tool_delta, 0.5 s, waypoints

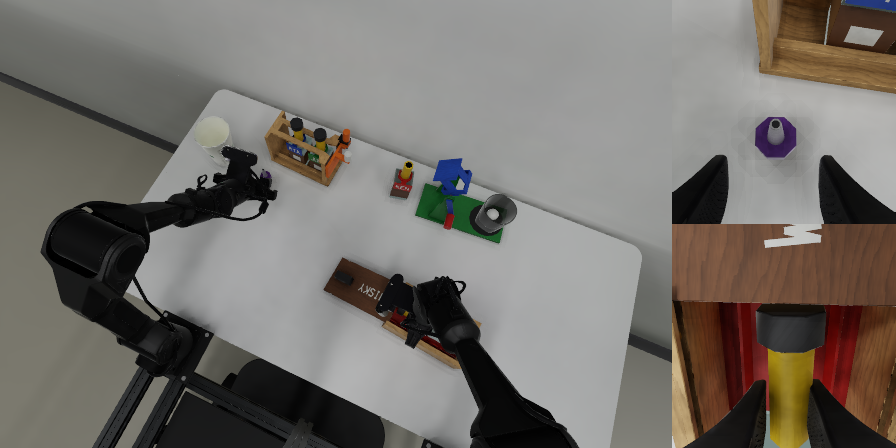R 179 818 84, 8 100 -4, 49 0 87, 20. L -188 806 405, 21 77 60, 95 0 -32, 44. Camera 869, 0 94 34, 100 0 0

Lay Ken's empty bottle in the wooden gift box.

R501499518499501501480 L500500500500500500501
